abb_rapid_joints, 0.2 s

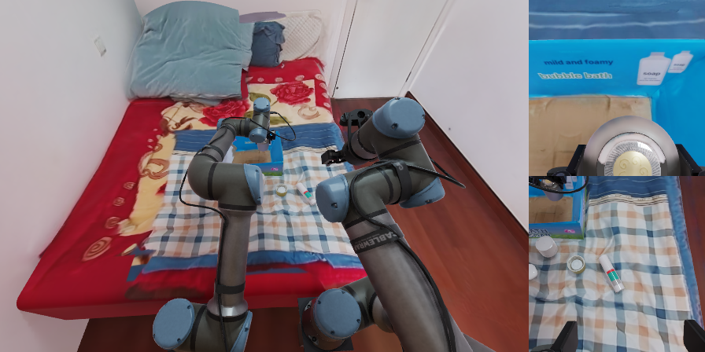R joints -74 -54 -112 -77 83 15, 372 -291 479, 49 -1 -87, -1 -100 1, 88. L joints -100 -144 -50 -60 93 -9, 860 -52 156, 31 -1 -95, -2 -100 0, 72. Camera -95 -42 987, 65 -1 -76, -5 -100 -3
T_ROB_R: MoveAbsJ [-73.7,-53.6,-112.0,-77.2,82.8,14.8], vmax, fine, tool0;
T_ROB_R: g_MoveTo 87.6;
T_ROB_L: MoveAbsJ [-100.3,-144.0,-50.1,-59.7,93.3,-9.2], vmax, fine, tool0;
T_ROB_L: g_MoveTo 71.7;

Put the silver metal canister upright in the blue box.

T_ROB_L: MoveAbsJ [-100.1,-150.1,-43.1,-60.7,93.3,-9.1], vmax, fine, tool0;
T_ROB_L: g_MoveTo 32.2;
